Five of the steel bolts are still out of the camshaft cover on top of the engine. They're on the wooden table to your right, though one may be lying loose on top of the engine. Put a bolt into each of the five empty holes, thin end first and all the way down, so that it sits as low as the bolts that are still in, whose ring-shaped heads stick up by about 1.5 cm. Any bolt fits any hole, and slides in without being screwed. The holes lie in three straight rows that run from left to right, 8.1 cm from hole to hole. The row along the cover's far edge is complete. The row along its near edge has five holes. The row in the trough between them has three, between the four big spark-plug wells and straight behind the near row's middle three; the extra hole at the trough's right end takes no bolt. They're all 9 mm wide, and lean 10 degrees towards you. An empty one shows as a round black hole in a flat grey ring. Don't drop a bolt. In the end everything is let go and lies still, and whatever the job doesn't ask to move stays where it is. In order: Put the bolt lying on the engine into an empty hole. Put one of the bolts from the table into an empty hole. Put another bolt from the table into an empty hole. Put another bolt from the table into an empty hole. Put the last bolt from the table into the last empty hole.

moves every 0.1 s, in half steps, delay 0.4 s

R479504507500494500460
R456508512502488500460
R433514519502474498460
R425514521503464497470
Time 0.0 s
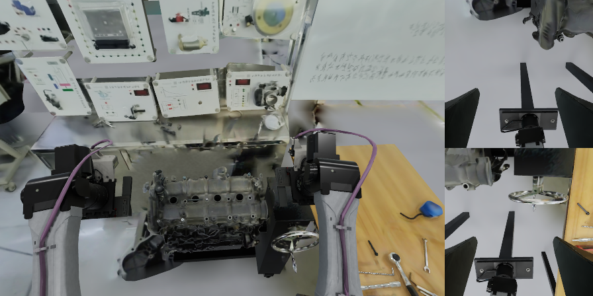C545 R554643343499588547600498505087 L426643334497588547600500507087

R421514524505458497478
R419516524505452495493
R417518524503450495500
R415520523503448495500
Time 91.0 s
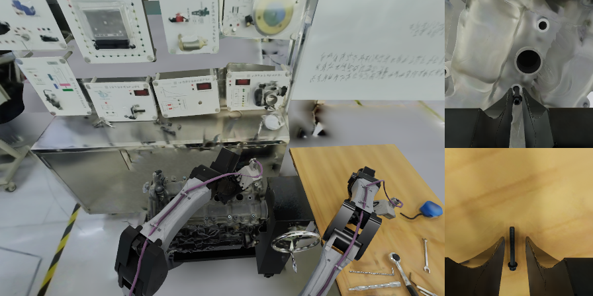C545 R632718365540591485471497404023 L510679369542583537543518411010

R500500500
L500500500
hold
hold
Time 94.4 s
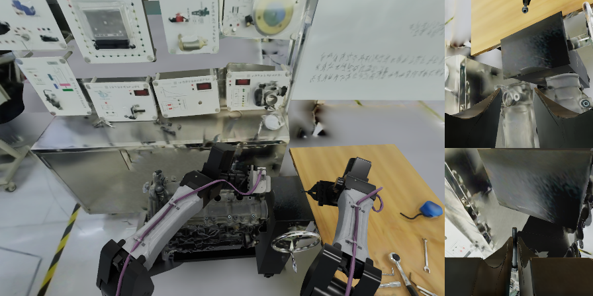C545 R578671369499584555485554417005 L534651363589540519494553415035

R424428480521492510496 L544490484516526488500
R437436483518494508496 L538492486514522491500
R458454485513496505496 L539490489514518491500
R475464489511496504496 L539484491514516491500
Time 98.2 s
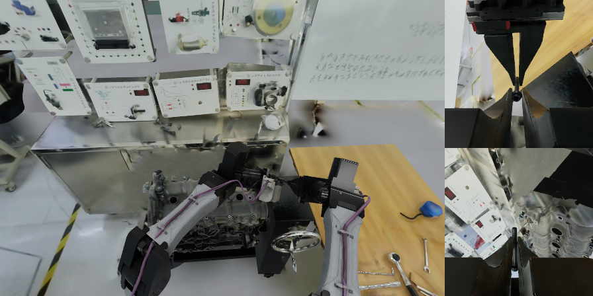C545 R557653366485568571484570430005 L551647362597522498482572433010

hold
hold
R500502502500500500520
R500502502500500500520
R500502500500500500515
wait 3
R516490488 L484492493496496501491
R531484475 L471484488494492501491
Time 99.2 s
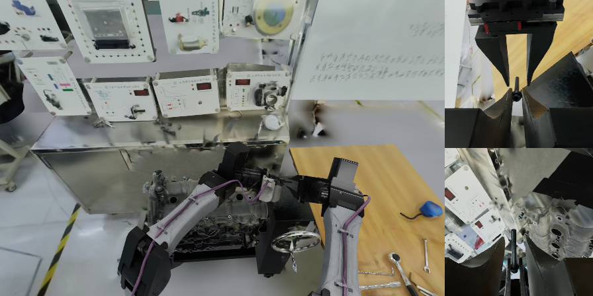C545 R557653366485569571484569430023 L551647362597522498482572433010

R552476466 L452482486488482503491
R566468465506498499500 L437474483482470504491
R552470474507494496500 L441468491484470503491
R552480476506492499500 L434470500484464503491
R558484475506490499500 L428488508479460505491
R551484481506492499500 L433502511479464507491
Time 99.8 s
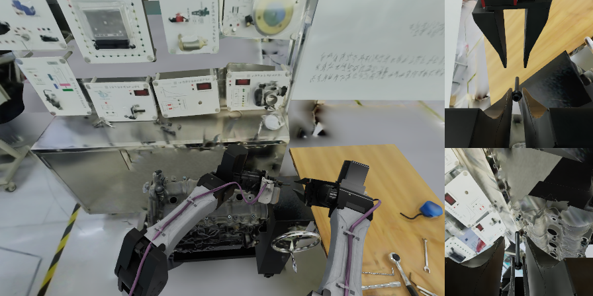C545 R563652362487570570481567428023 L549649360597524499482569430010

R540484485507490496500 L427506512475460508491
R532484487507490496500 L421506511473456508491
R523486491506492499500 L410506512471450506491
R511490495506494499500 L406502512473448506491
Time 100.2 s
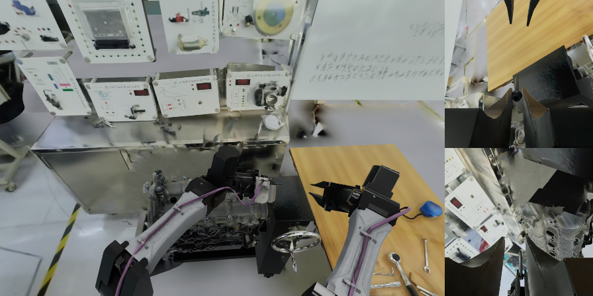C545 R574650357487570570480567429023 L542645358596526510491564424010

R500492500504494499500 L404504511473446506491
R500492500 L405510513471446506491
R500492500 L405512513471446506491
R500492500 L405514513471446508491
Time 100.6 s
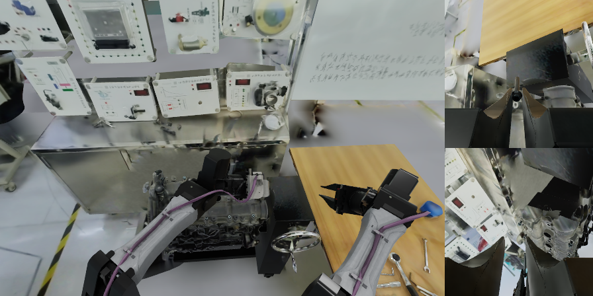C545 R579649355486569571482568429023 L532646359592532524503554416010

R502494500 L405514513471446508491
L405512513473446506491
L405506513477446505491
L405500513477446505491
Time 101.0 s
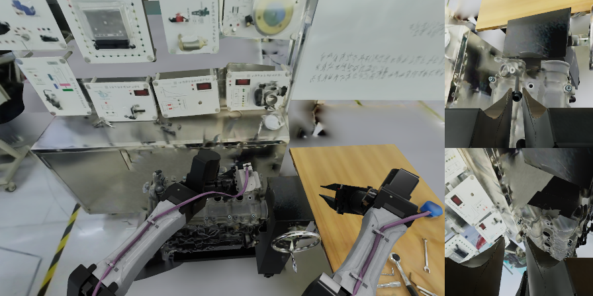C545 R579648355485569571484569430023 L521648359583541538521542411010

L406498510479446505491
L407490514480446504491
L409484514482446504491
L409480514484446503491
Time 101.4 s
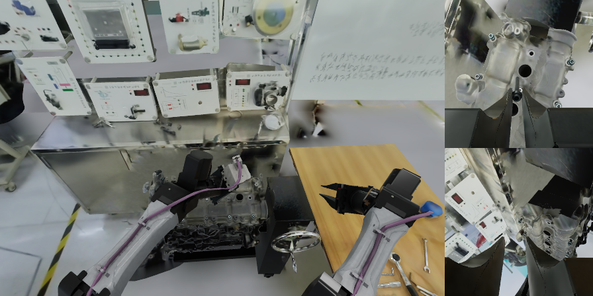C545 R579648355485568571484570430023 L509653360570553548539529412010

L411486515482446504491
L411494515483446506491
L412502517481446506491
L412516519477446507491
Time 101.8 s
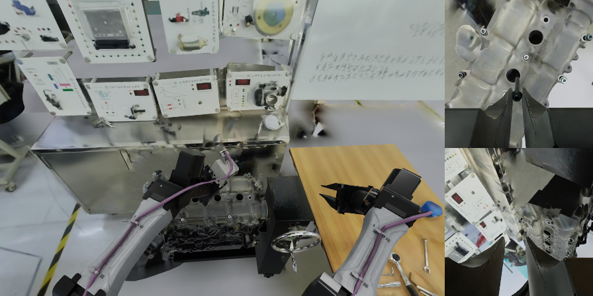C545 R579648355485568571484570430023 L498656361556563553554520419010

L416526520477448509491
L425526521479452509491
L438518516485460507491
L451516517491468504491
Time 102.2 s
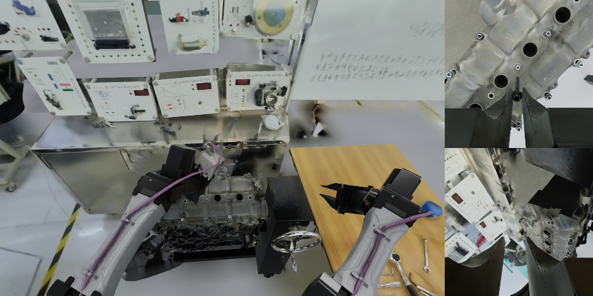C545 R579648355485568571484570430023 L485655361539572557573513433010

L460518513495474503491
L464520512495478503491
L467522509493482506491
L467526509493484506491
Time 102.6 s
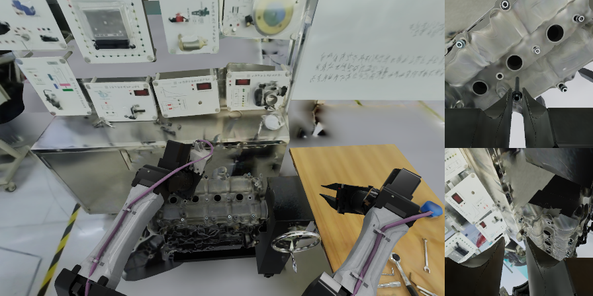C545 R579648355485568571484570430023 L476659363526580554584509447010

L469528509493484506491
L469526507493484506491
L469530507493484506491
L473528506493486506491
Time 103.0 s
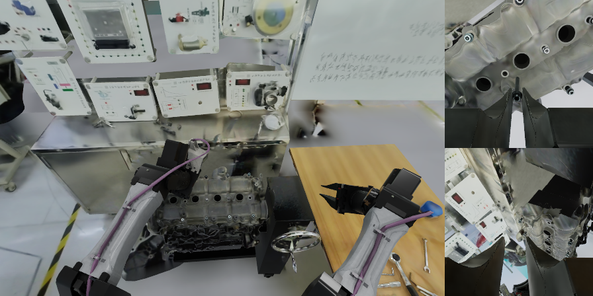C545 R579648355485568571484570430023 L474661364522581554588508452010

L474524504495488505491
L478522501495490505491
L478522501495490505491
L477522499495490505491
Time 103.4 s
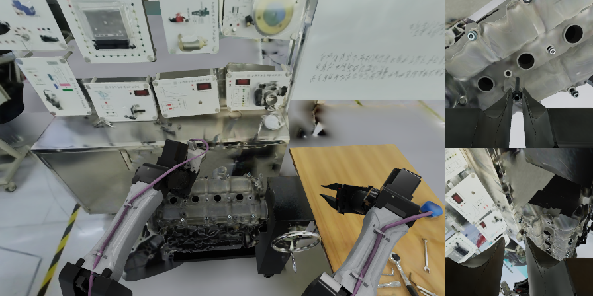C545 R579648355485568571484570430023 L472662365520582554589508455010

L477522499495490505491
L482516500495492503491
L488508501498494502491
L494506501
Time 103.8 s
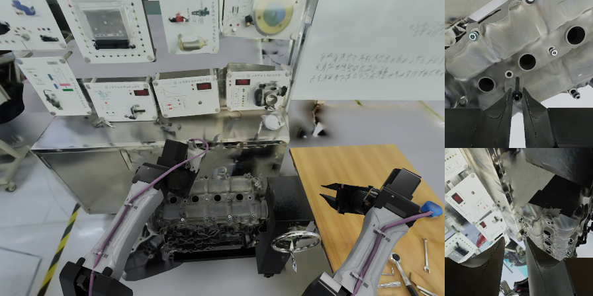C545 R579648355485568571484570430023 L472663365519582554589508456010

hold
hold
hold
hold
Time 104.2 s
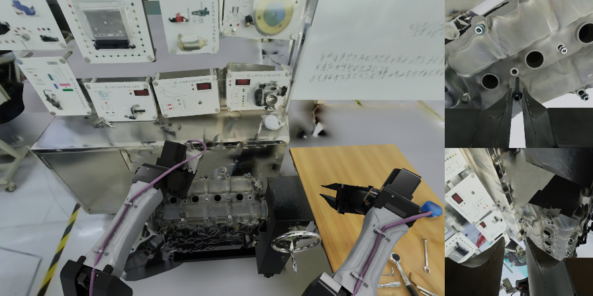C545 R579648355485568571484570430023 L469665365516583553591509459010

L500506502498500500491
L499512504496500501491
L499512504
L497514505496500501491
L497512507496500501491
L497512507
L499514506496500501491
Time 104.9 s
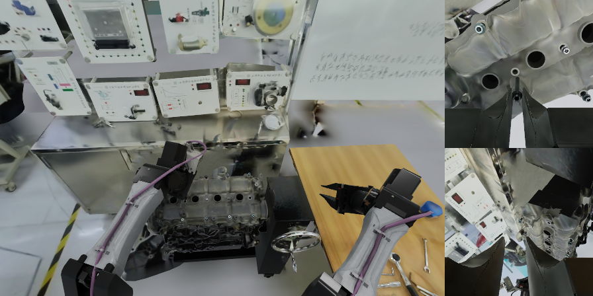C545 R579648355485568571484570430023 L469666365515584553591509459010

L501512506496500501491
L501510506
L501506504
hold
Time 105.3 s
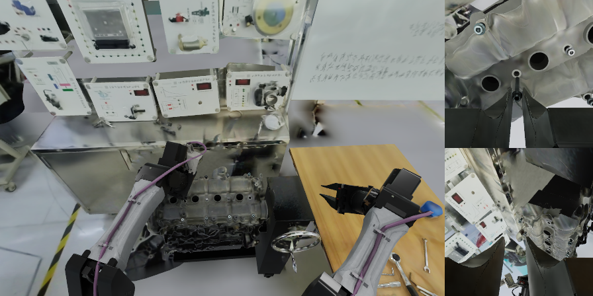C545 R579648355485568571484570430023 L468669366514585551591509460010

L501498504
hold
L500498502
L500498502
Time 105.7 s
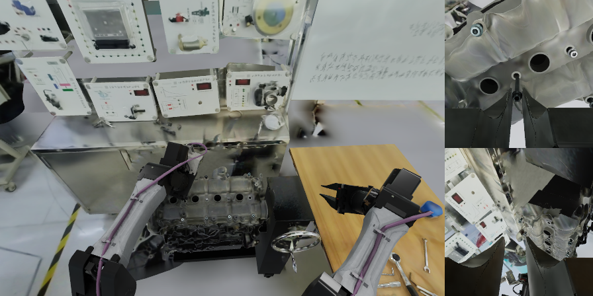C545 R579648355485568571484570430023 L468671367514586549591508460010

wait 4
L500496502
L500496502
L500496502
L500496502
L500496502
L500496502
L500496502
L500494502
L500496502
hold
hold
hold
L500502500498500500491
L498506500
L498510500
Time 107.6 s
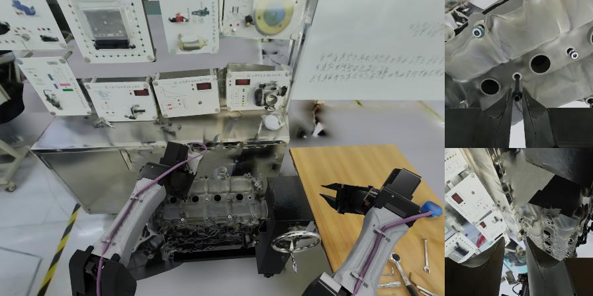C545 R579648355485568571484570430023 L468671367514586549591508460010

L498514500494500501491
L500518500494500501491
L502522502492500502491
L502518500494500501491
L502518500
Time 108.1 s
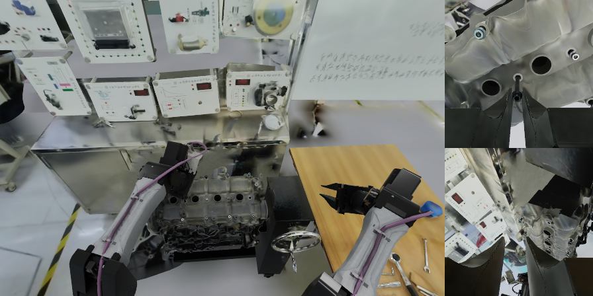C545 R579648355485568571484570430023 L468671368513586549591508460010

L500518500494500501491
L500518498
L500518500
L500512498
